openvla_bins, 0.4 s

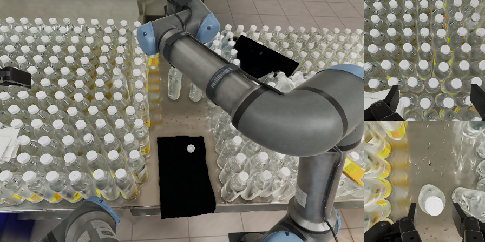R -26 -269 891, -7 33 94, 100 -2 9, 47. L -409 -87 527, -10 4 99, 100 -1 10, 87. Camera 864, 7 -54 -84

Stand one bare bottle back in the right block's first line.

127 136 140 128 128 128 135 128 128 128 128 128 128 254
